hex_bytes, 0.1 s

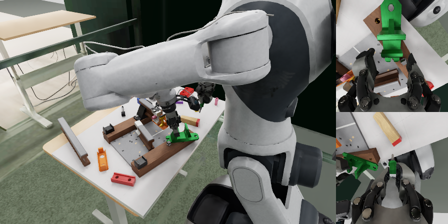R 162 551 820, -12 99 -7, 87 13 47, 13. L 36 598 681, 25 97 3, 15 -1 -99, 60. Camera 698, 0 60 80, 100 0 0

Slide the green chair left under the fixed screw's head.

800800800800800800FFF7F57FF8297FB7F58097F1
